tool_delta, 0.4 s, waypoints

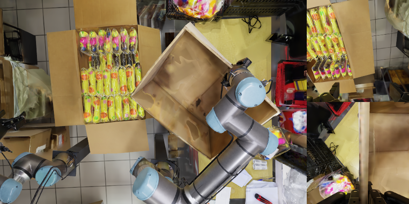R 319 853 101, 17 93 34, -62 37 -70, 13. L -629 922 -88, 3 87 49, -100 -1 9, 88. Camera 1491, -1 100 -4, 100 1 0

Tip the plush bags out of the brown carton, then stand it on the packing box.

R367582583480497524487
